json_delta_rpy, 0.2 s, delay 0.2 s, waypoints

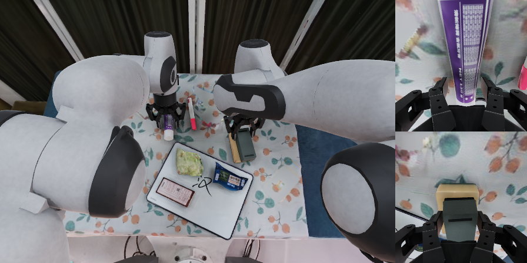R 499 -165 60, -37 -6 -93, 18 -98 0, 50. L 547 96 24, -41 -2 -91, 6 -100 0, 50. Camera 177 -7 853, 38 0 -92, 2 -100 1

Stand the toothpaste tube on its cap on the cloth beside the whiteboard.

{"right": {"position": {"x": 0.3, "y": 0.3, "z": 1.2}, "rotation": {"roll": -0.5, "pitch": -0.3, "yaw": 0.1}, "grip": 0.85}, "left": {"position": {"x": 1.0, "y": -0.3, "z": 0.8}, "rotation": {"roll": 0.0, "pitch": -0.1, "yaw": 0.2}, "grip": 0.00}}
